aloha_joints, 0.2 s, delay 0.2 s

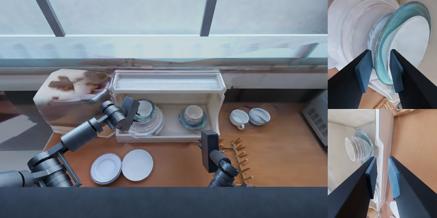R joints 101 -94 33 89 -27 -74 -34, 405 -188 137, 66 4 -75, -75 -6 -66, 17. L joints -116 -100 137 -66 0 64 -114, 561 147 130, 45 -21 -87, 79 -37 50, 26. Torso joints 86. Base. Camera 73 1 827, 62 -1 -79, 0 -100 1
[-2.018, -1.753, 2.386, -1.153, -0.001, 1.111, -1.994, 0.32, 1.759, -1.645, 0.578, 1.546, -0.471, -1.286, -0.599, 0.20, 0.086, 0.000, 0.000, 0.000]

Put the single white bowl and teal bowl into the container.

[-1.921, -1.649, 2.461, -1.581, 0.010, 1.398, -2.055, 0.32, 1.759, -1.645, 0.578, 1.546, -0.471, -1.286, -0.599, 0.18, 0.086, 0.000, 0.000, 0.000]
